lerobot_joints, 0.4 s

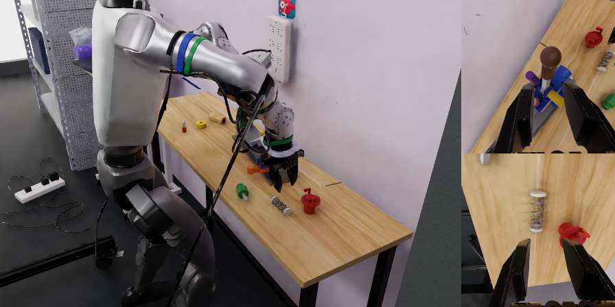R joints -66 -57 96 2 10 30 36, 279 -177 76, 16 0 -99, 96 25 15, 34. L joints -47 24 -33 -23 -58 77 27, 307 -1 205, 61 -42 -67, -71 -67 -22, 28. Camera -87 -875 585, 28 83 -48, 95 -32 0
{"right_j1.pos": -65.9, "right_j2.pos": -57.4, "right_j3.pos": 95.7, "right_j4.pos": 2.0, "right_j5.pos": 9.8, "right_j6.pos": 30.1, "right_j7.pos": 36.2, "right_grip.pos": 42, "left_j1.pos": -47.1, "left_j2.pos": 24.3, "left_j3.pos": -32.8, "left_j4.pos": -23.3, "left_j5.pos": -57.6, "left_j6.pos": 77.0, "left_j7.pos": 26.6, "left_grip.pos": 35}

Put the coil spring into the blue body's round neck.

{"right_j1.pos": -64.1, "right_j2.pos": -47.6, "right_j3.pos": 95.5, "right_j4.pos": 26.9, "right_j5.pos": 13.2, "right_j6.pos": 16.3, "right_j7.pos": 45.3, "right_grip.pos": 42, "left_j1.pos": -48.1, "left_j2.pos": 25.9, "left_j3.pos": -34.6, "left_j4.pos": -22.6, "left_j5.pos": -60.9, "left_j6.pos": 74.8, "left_j7.pos": 28.4, "left_grip.pos": 35}
